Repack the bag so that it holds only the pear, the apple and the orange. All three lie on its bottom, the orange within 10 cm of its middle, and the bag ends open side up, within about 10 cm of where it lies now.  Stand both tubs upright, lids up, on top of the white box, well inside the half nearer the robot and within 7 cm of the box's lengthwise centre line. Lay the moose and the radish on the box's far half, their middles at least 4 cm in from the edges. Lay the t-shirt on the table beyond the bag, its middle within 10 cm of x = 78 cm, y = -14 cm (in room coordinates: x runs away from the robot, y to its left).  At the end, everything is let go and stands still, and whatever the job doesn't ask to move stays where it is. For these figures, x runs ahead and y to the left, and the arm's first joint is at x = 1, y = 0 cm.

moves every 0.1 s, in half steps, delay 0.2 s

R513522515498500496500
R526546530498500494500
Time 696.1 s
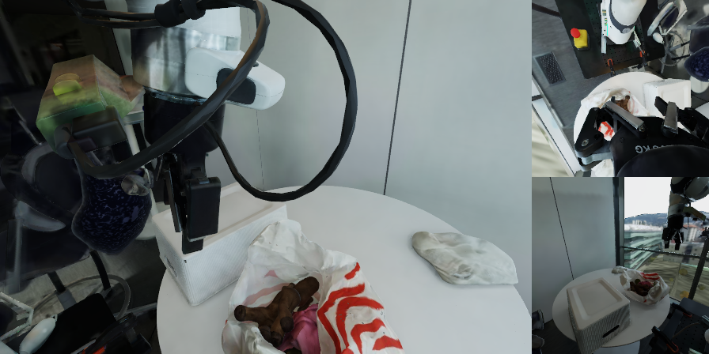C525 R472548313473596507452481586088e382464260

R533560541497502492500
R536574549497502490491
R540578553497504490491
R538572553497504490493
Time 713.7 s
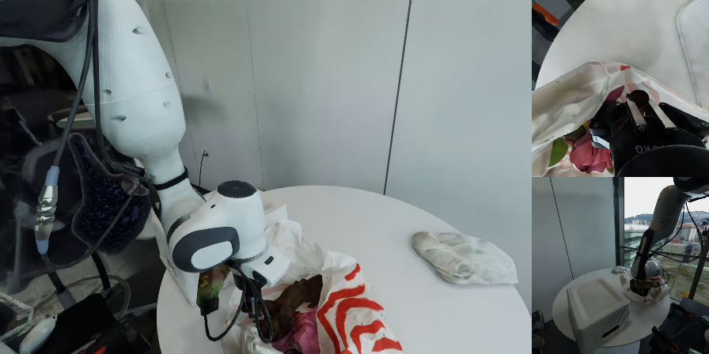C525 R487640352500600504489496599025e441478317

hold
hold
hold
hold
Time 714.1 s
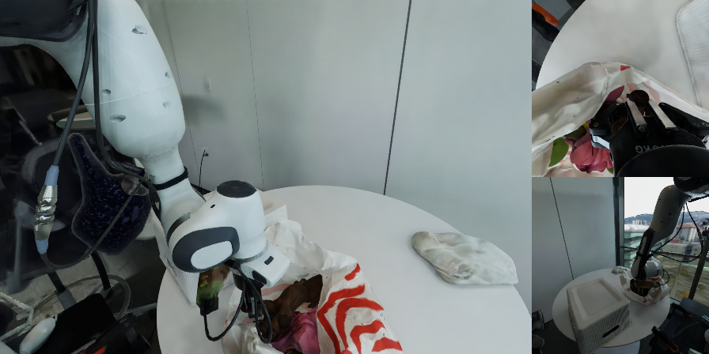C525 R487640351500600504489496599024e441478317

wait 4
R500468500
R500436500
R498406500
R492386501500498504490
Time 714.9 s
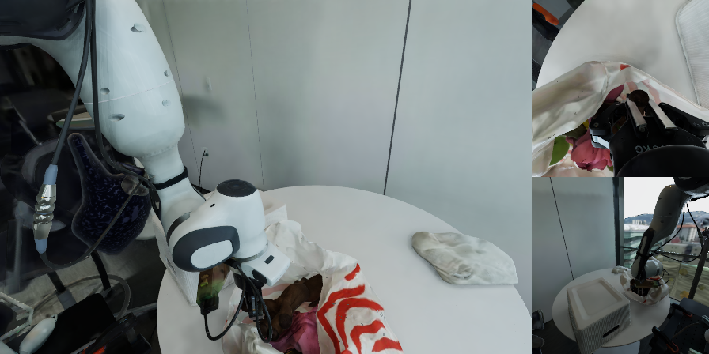C525 R487639352501600504489496599024e439477316

R485364509506488506490
R479350514511480507490
R479340516515472507490
R479336516519468508490
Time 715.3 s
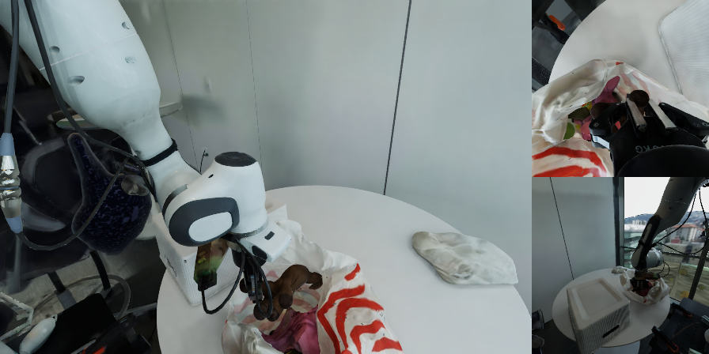C525 R487624354499600506488494599024e430469308

R479336516521468508490
R480338519521466508490
R485386511516474505490
R494432504510484505490
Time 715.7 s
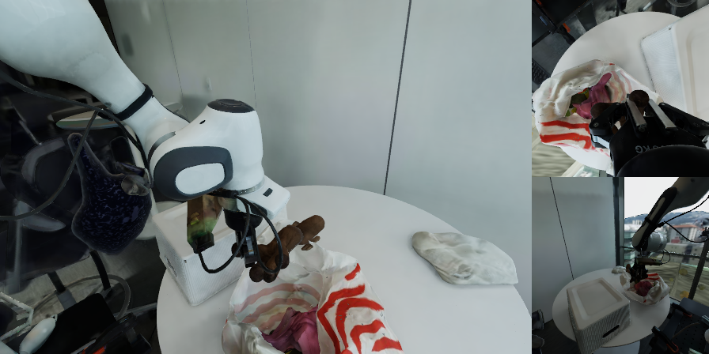C525 R485600358495599515476485596024e417461294

R502474498504490502490
R506498494500492502490
R507506493500494502490
R509506493500494502490
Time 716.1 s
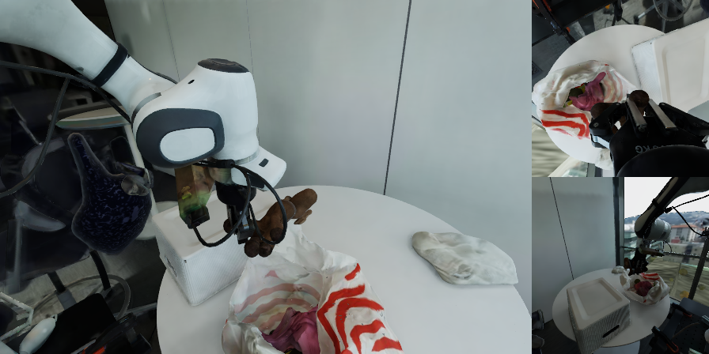C525 R483588360493598520470479593024e409459286

R508506497
R508504501
R506502504
R503500508
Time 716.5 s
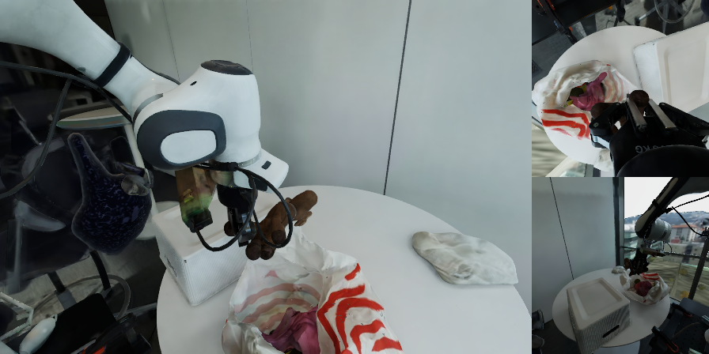C525 R483589359491598520468479592024e410459286

R503498508
R504498506
hold
hold
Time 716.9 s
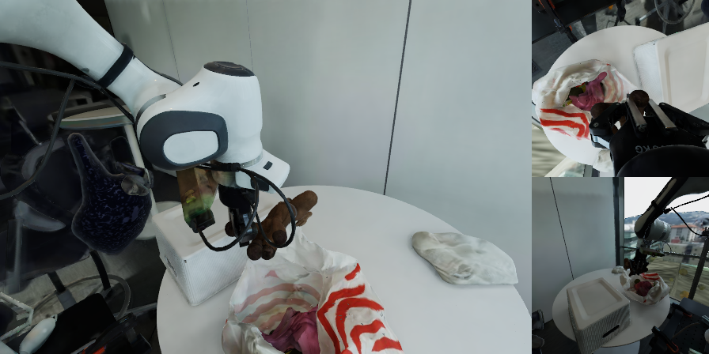C525 R483589359491598519467479592024e410459287

hold
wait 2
R488500527502498500490
R479498557
R472498580504494502490
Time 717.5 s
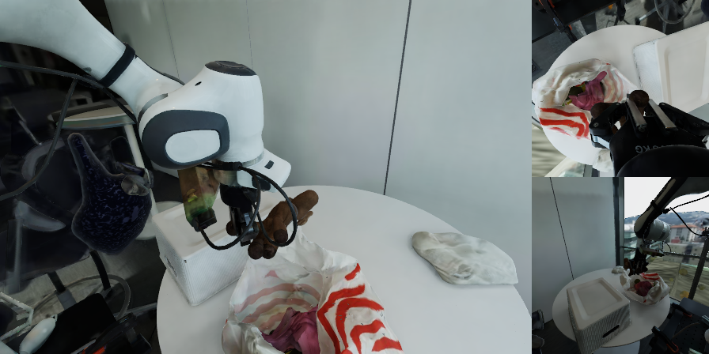C525 R484589360491598519467479592024e411459287

R468500596504494502490
R468502600504496502490
R468504600504498502490
R470504600504498502490
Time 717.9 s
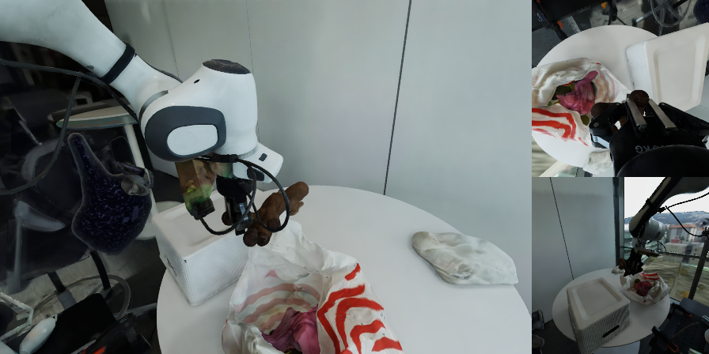C525 R480588370489597521464476590024e412460290

R472504600504498500490
R472504602504498500490
R472504602504498500490
R474504604506498500490
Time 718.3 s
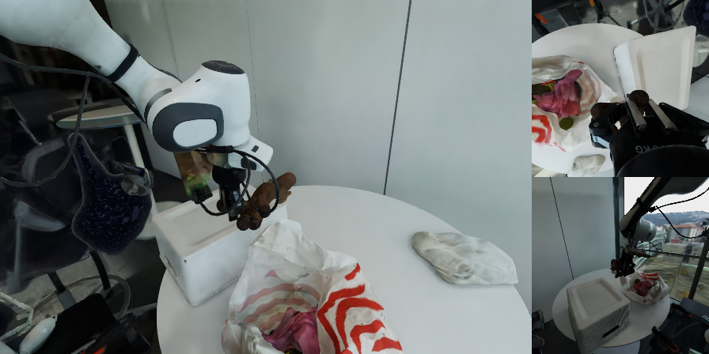C525 R474588384487596523461474588024e414461296

R474504602
R476504602506500498490
R476504604506498498490
R476504604506498498490
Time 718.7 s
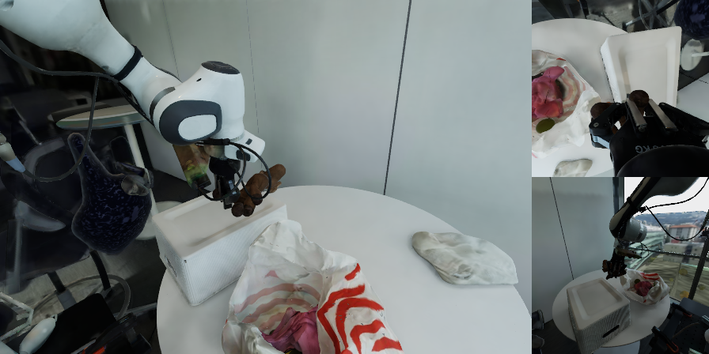C525 R469588398484596525458471586024e417463302

R478522603
R481536593504500498490
R486542577
R496550554
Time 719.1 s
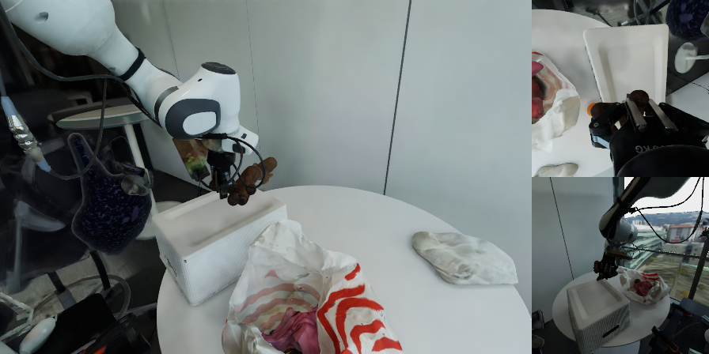C525 R464588411482595526455468584024e420466308

R501550534504506496490
R504548522504506496490
R505540514502504494490
R505532512502502494490
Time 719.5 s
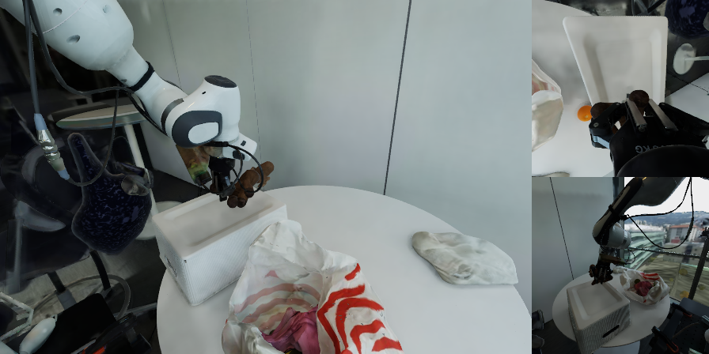C525 R462595418481594527455467583024e423469315

R505524512502500494490
R505520512504500494490
R505520510504500494490
R503522510504500494490
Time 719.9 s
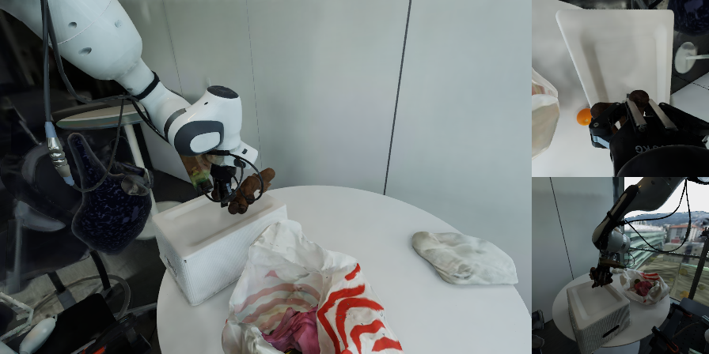C525 R462600418481595526456468584024e425471318

R505520508503500492490
R505516508503500492490
R505510508503500492490
R505504508502500494540
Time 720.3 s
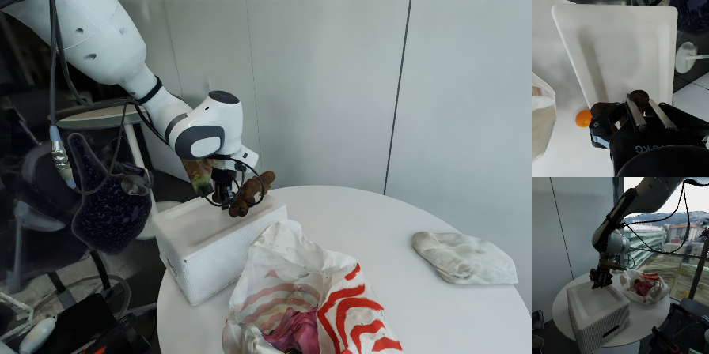C525 R462603418481594527457467584024e426472319

R503502508504500494540
R503502508504500494540
R504504506502500494531
R502504502502500494521
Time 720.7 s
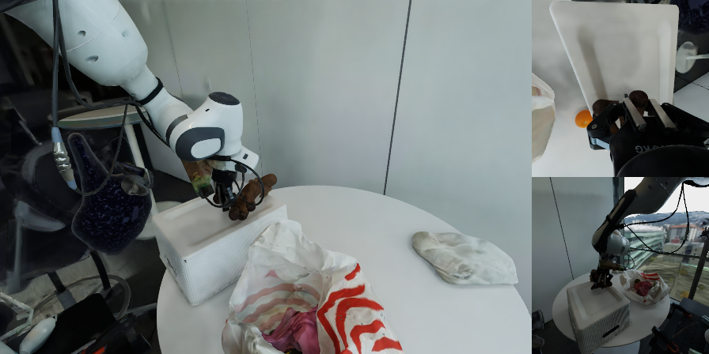C525 R463603419481594527456467584039e426473319

R500506500500500496512
R498506496
R500506494
R501504492
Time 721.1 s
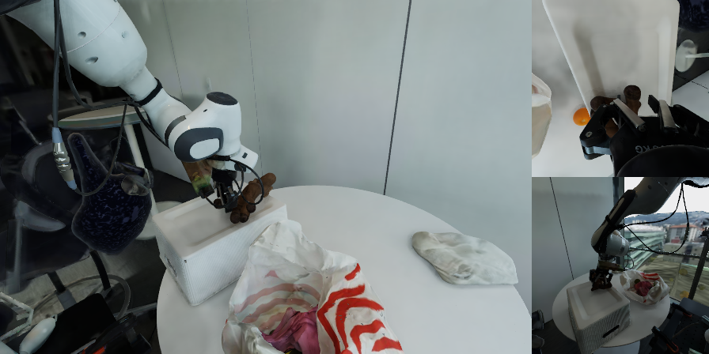C525 R463603420483594529456467583064e426473320

R501502492
R501500492
R500500494
R502498494
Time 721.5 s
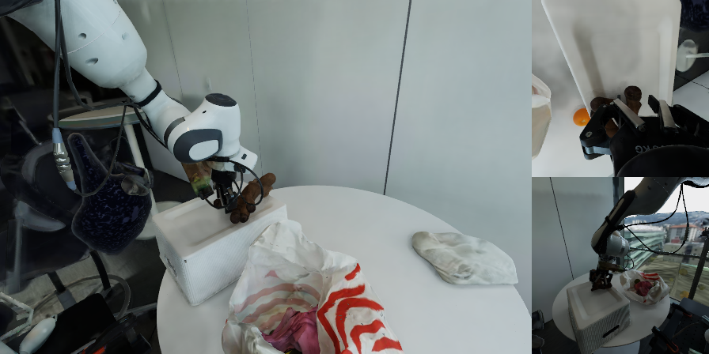C525 R463604420483594528456467583064e426473320

R500498496
R500498496
R500498498
R500496498
R500496498
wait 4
R505456484
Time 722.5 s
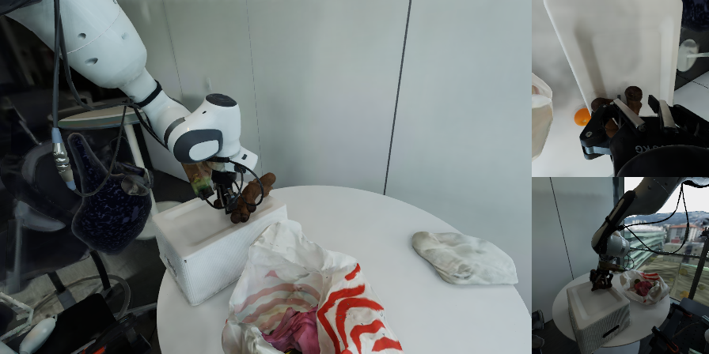C525 R463604419483594528456467584064e425473320

R514414471
R520398449500492498500
R520398431498486500500
R514430425498470498500
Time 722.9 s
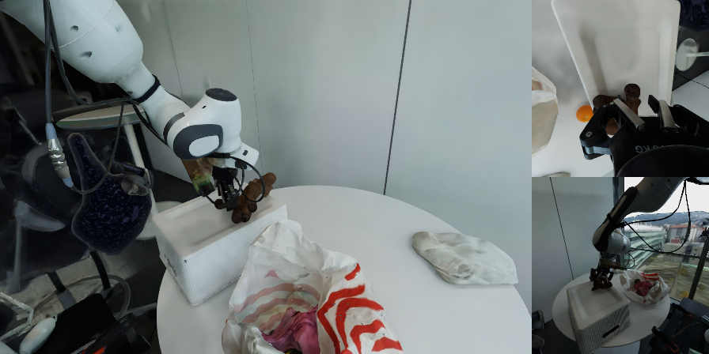C525 R465599418484594529455467583064e424471317

R512462427496458494500
R512492429497450492500
R511510433497446492500
R513518433497444492500
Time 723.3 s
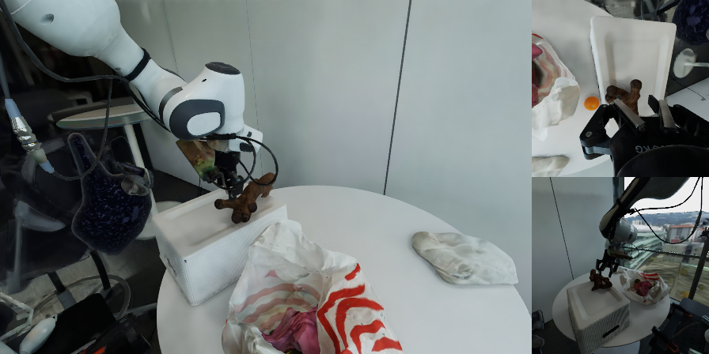C525 R468588409484595527443469576064e420465308

R515520433497444492500
R515518433497444492500
R515516433499444492500
R515514433499444492500
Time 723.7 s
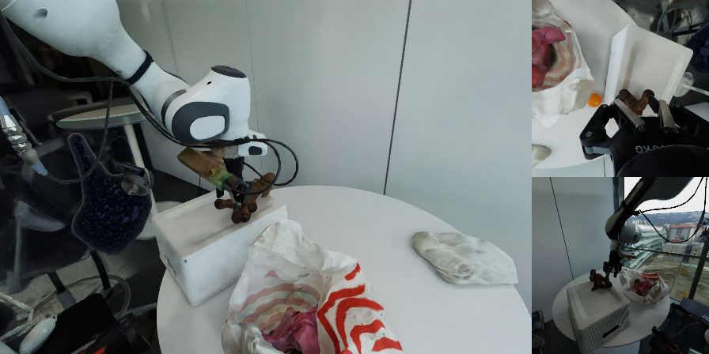C525 R471591399483596521424474559064e420465306

R516514431499444492500
R518514431499444492500
R518514431499444492500
R517514433499444492500
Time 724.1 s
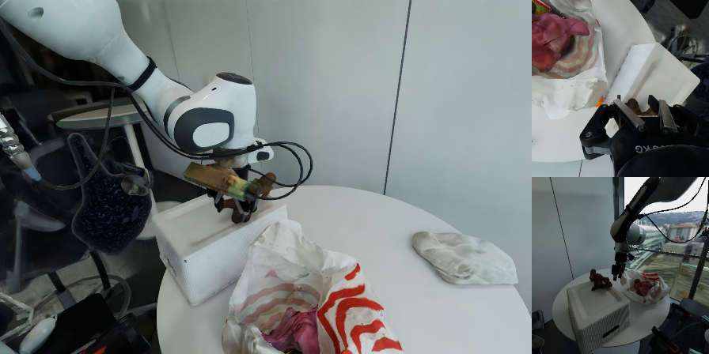C525 R474595389483597516409478536064e421464304

R517514433499444492500
R517514433499444492500
R519514433499444490500
R521514435499444490500
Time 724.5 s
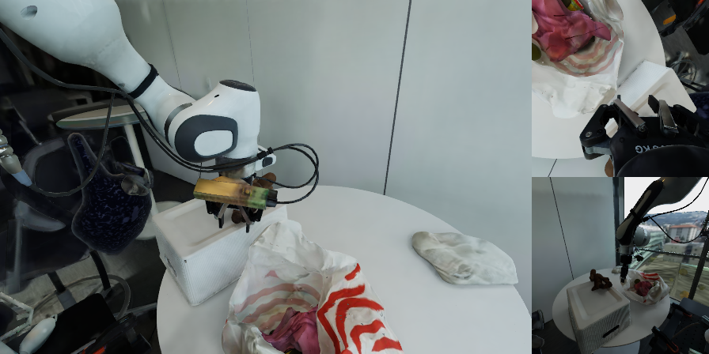C525 R476598379484598510402483510064e421464302

R523514438501444488500
R525516438501444488500
R527516438501446486500
R529518438501446486500
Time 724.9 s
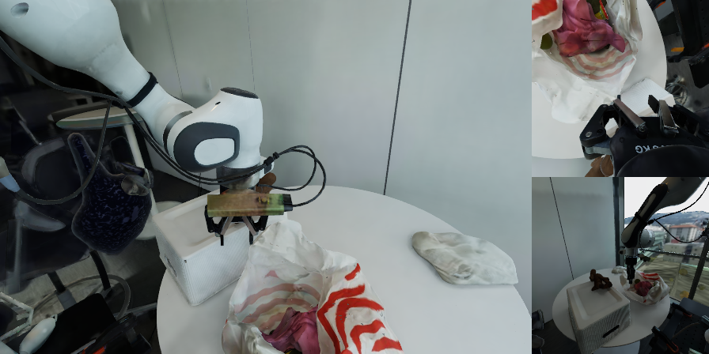C525 R478602369486599505402487482064e421463300

R529516440503446486500
R529516440503444486500
R531516440503444486500
R529514442503448486495
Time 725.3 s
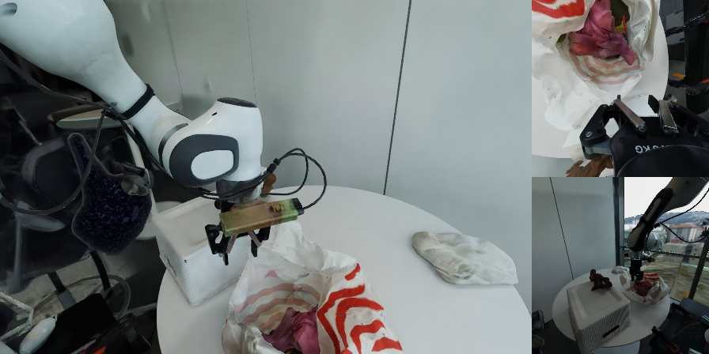C525 R481605360490600501410492457064e420463298

R528512450503454488495
R525508458503460490495
R520502474503472492500
R520500479503478492500
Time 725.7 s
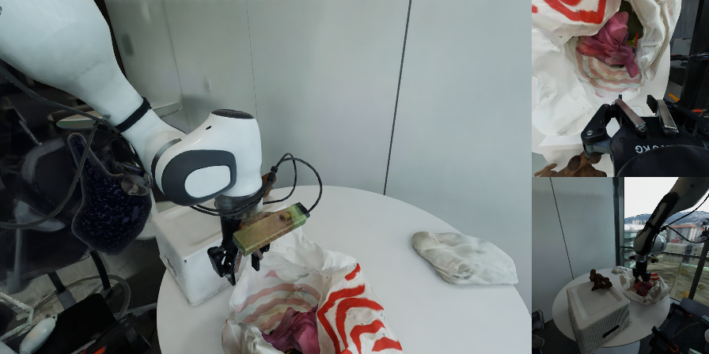C525 R483609351495600500424496436059e420462297

R519500483503480492500
R521500484503480492500
R521500484503482492500
R522500482501482492500
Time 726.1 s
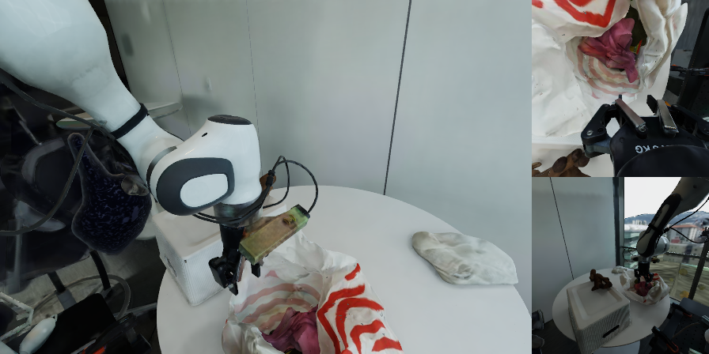C525 R484610347497600500431497427059e420462296

R522500482500482494500
R521498486502484494500
R521496492502490494500
R520494496502494494500
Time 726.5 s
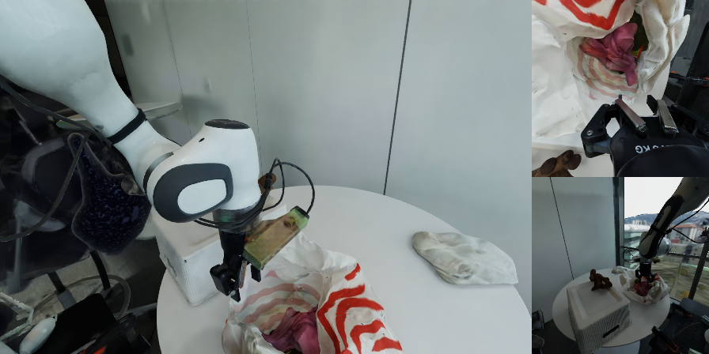C525 R484611344498600499437498422059e420462295

R518494499502496496500
R516492501
R516492501
R514494501
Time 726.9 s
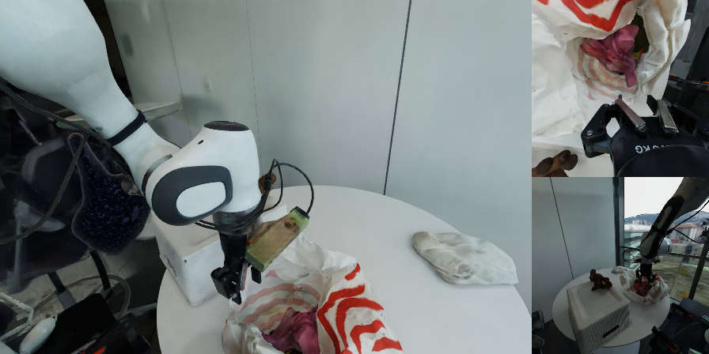C525 R485611344499600499439499420059e421462295

R510496503
R506498504
R502500504
R502500504
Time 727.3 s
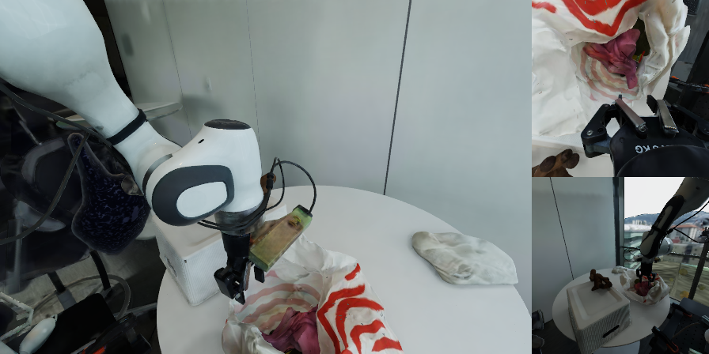C525 R487610343500600500440500420059e420462295

hold
hold
hold
hold
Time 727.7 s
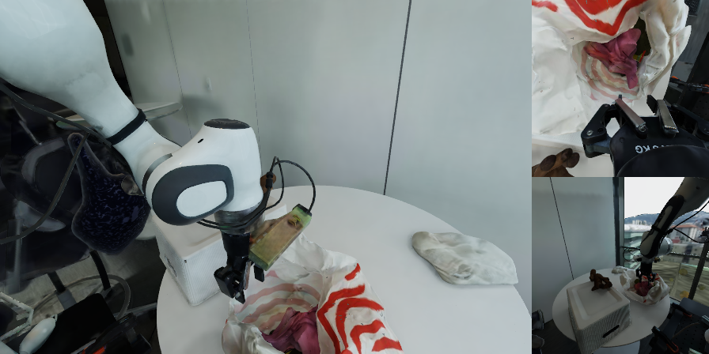C525 R487610343500600500440501420059e420462295

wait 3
R502532494494488504500
R505562488487476507500
R505562488489478507500
R509580489487474509500
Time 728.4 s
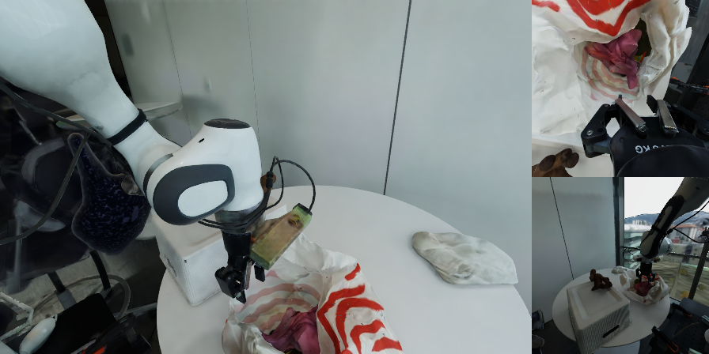C525 R487611343500600499443500418059e421462295

R513588489485468509500
R515572493490474505500
R513580493490478505500
R513586491492480505500
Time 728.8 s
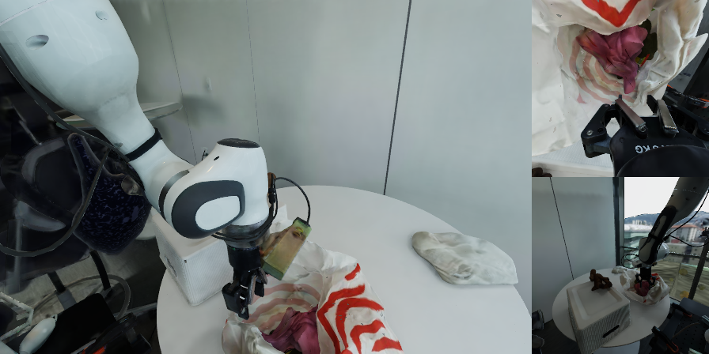C525 R486620341497600492455492411059e429466301

R511590489494484504500
R511588489496490502500
R511572489
R509562491
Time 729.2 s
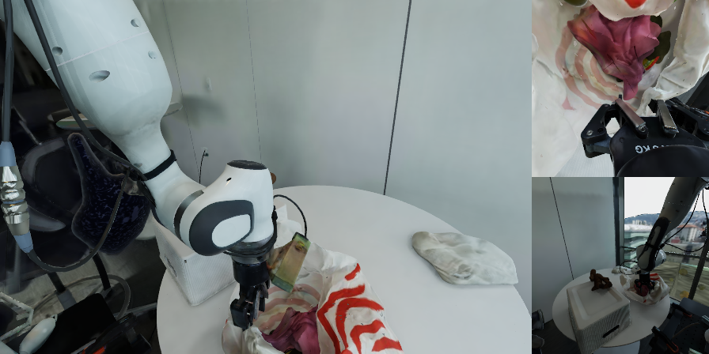C525 R487631340495599488464487408059e437471307

R509550493
R508542495
R508536495
R508532495
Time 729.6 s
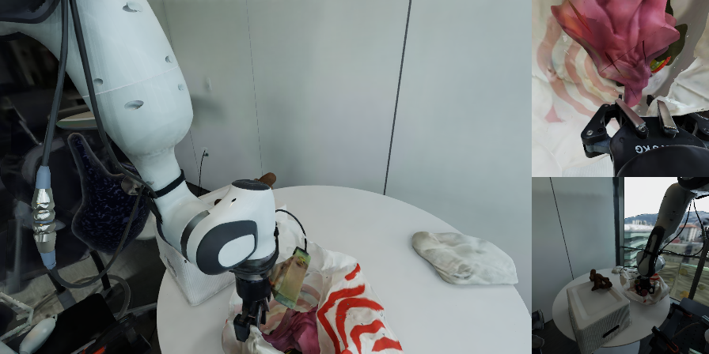C525 R487640339495599487465486407059e443477311

R508524495
R507522493
R507522493
R507524493
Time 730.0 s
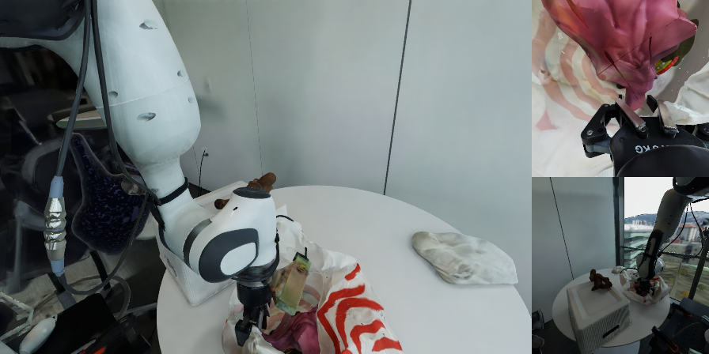C525 R487643338494599487465486407059e445479313

R507524493
R506518494
R505516492
R503516492
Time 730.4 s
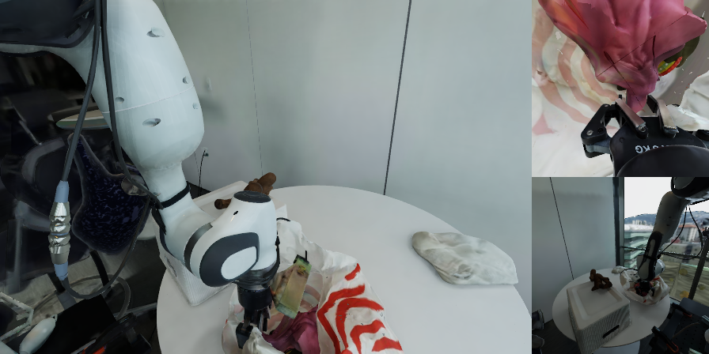C525 R487645338495599487465486407059e446480314

R503514492
R503514492
R501514492
R499514492500500500460
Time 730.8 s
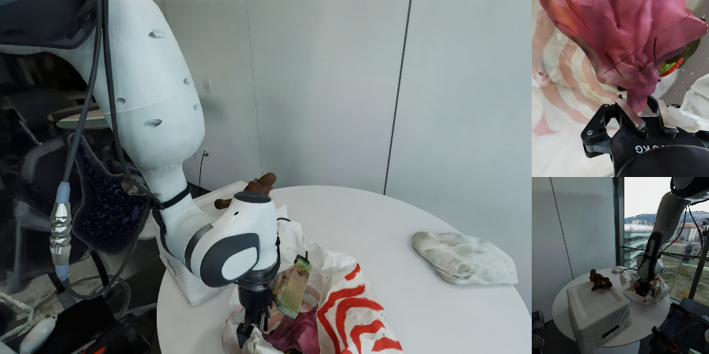C525 R488645338495599487465487407059e446481314

R497512492498500500460
R495512492498500502460
R491514489498500502460
R491512489498502502460
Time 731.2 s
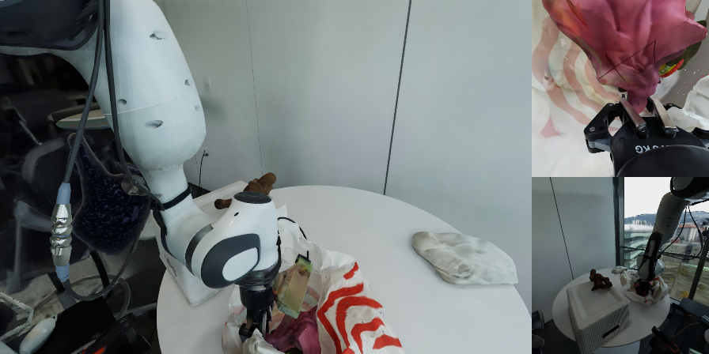C525 R489645339496599488465488407043e447481314

R491512489498502502460
R491512489498502502460
R491512489
R491512489
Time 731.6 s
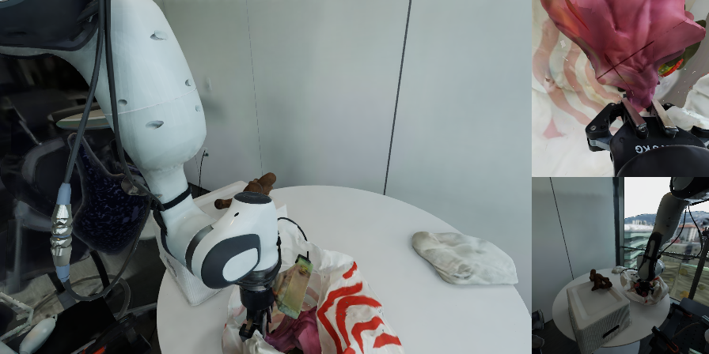C525 R489645339496599488465488407040e446481314

R491512489
R491512489
R491512489
R491512489
R491512489
R491512489
R491512489
R491512489
R491512489
R491512489
R499484488
R505454488
R513426487
R521400488
R531364490502504500490
R535338495504506498490
R534322497508510499490
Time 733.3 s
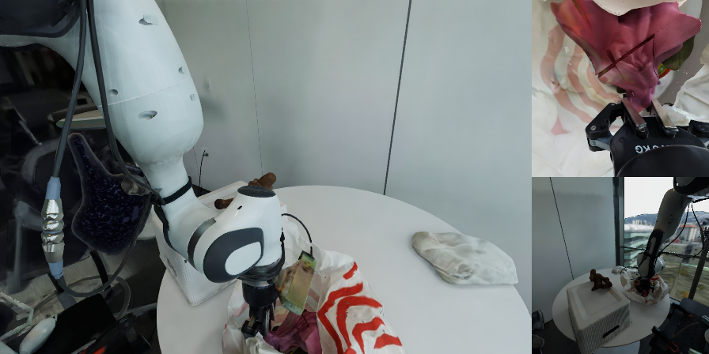C525 R491640338496599487465487407040e444478311

R516360497508510501490
R510360501508510501490
R510358503510512501490
R514342505512514501490
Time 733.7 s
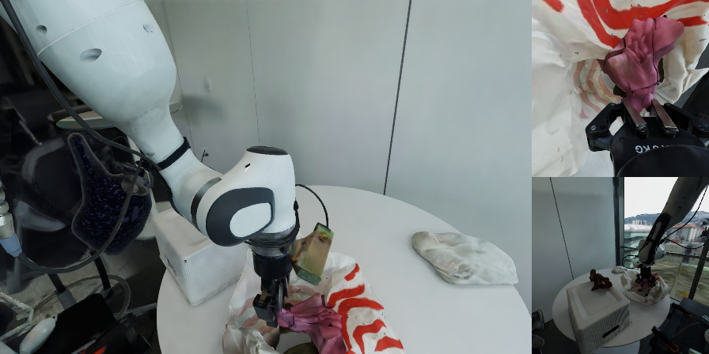C525 R499621337499599490461490408040e435469302

R522326506514514499490
R524318506514514499490
R524318506514514499490
R524320506514514499490
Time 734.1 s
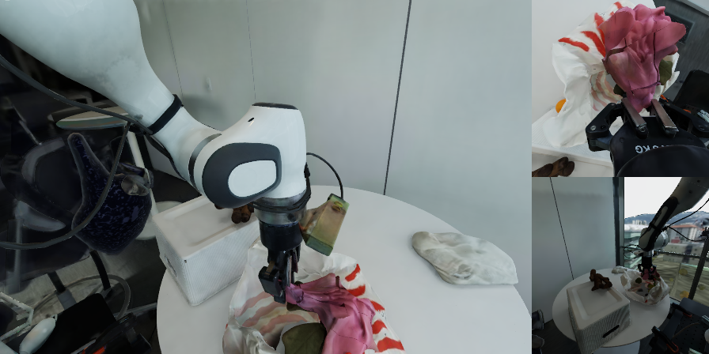C525 R505602336500600493455494411040e425463294

R509370507512508501490
R495416510510504503490
R481458511508502505490
R477480512506500506490
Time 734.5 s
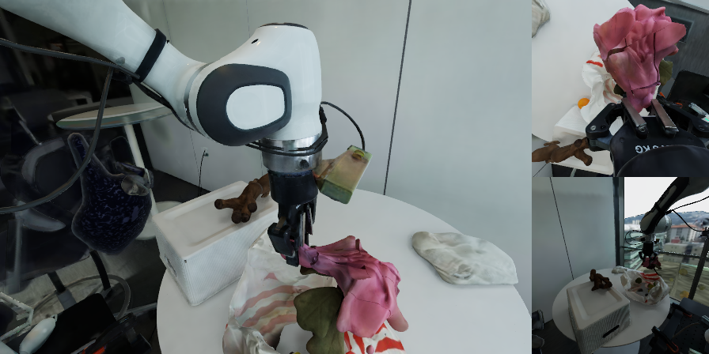C525 R511580336503600497449499414040e416460288

R477482512506500506490
R479482512506500506490
R483482511506500504490
R487482509
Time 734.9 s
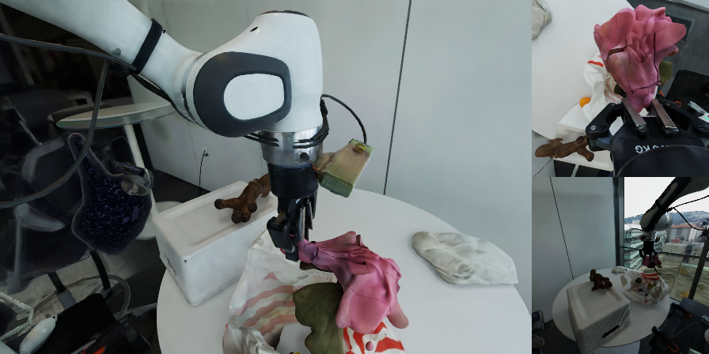C525 R511579336502600498449499414040e414460287

R491486507
R496492506
R498498504
hold
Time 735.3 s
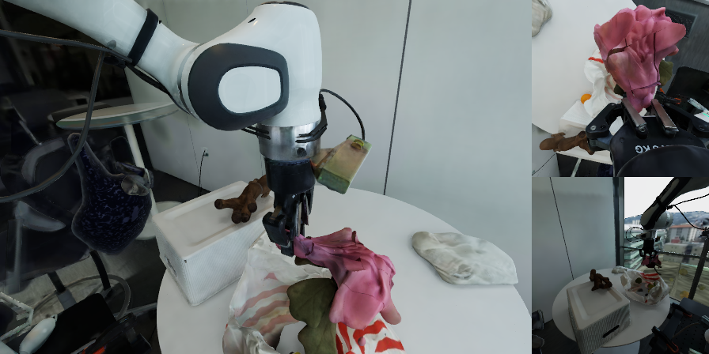C525 R509576337501600500449501414040e413460286

R500504500
R500504500
R500504498
R500504498
R500504498
R500504498
R500504498
R500504500
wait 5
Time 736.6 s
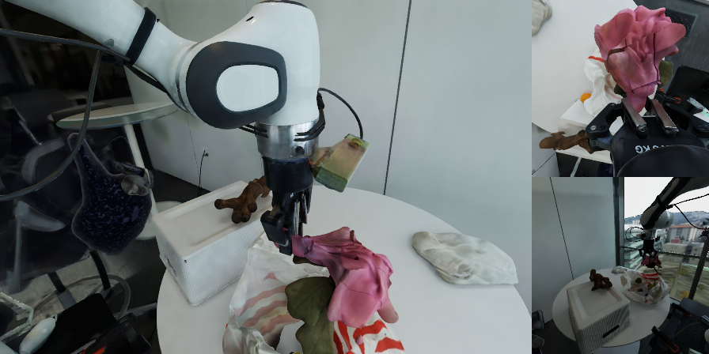C525 R508576337500600500449500414040e413459286

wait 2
R495528510498498496490
R488554519498498494490
R488558521498498494490
R484572525497498492490
R484578527495498490490
R488564521495498490490
